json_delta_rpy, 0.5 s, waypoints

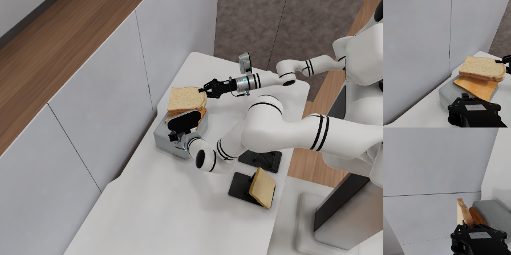R 500 -111 169, 87 45 -19, -17 -8 -98, 12. L 525 77 159, 55 -56 -62, -72 -70 0, 2. Camera 262 628 1021, 21 -55 -81, -94 -35 0

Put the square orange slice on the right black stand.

{"right": {"position": {"x": -93.0, "y": 11.5, "z": 66.8}, "rotation": {"roll": 6.0, "pitch": 32.7, "yaw": 7.6}, "grip": 0.16}, "left": {"position": {"x": 0.0, "y": 0.1, "z": 0.0}}}
